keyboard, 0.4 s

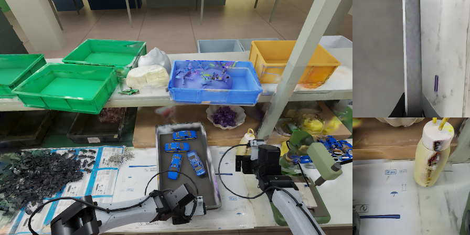R 292 696 432, 2 63 78, 100 -1 -2, 98. L 25 828 270, 39 89 24, 10 22 -97, 10. Camera 890, -2 71 70, 100 3 0

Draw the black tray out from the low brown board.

R> a6 r10 s5 k3 q1 L> f2 w7 x10
